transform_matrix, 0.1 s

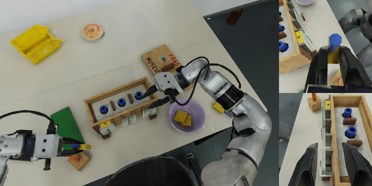R 274 -90 166, -5 86 -50, 100 6 0, 34. L 210 140 173, -21 -78 -58, -93 34 -12, 14. Camera 82 8 688, 40 -14 -91, -34 -94 0
right matrix: -0.034 0.998 -0.051 0.274 0.500 0.061 0.864 -0.090 0.865 0.004 -0.502 0.166; gripper: 0.034
left matrix: -0.288 -0.934 -0.210 0.210 -0.522 0.337 -0.784 0.140 0.803 -0.117 -0.585 0.173; gripper: 0.014

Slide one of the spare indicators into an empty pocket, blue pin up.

right matrix: -0.034 0.998 -0.052 0.274 0.500 0.062 0.864 -0.090 0.866 0.003 -0.501 0.166
left matrix: -0.255 -0.957 -0.137 0.239 -0.516 0.255 -0.818 0.086 0.818 -0.138 -0.559 0.177; gripper: 0.000
